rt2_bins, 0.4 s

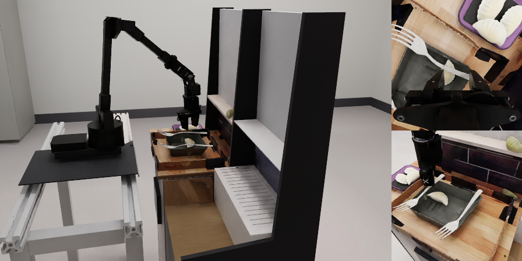R 270 80 67, 5 7 -100, 86 50 7, 36. Camera 45 -1062 451, 20 92 -33, 98 -21 0

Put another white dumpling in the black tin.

0 131 145 129 132 122 185 92
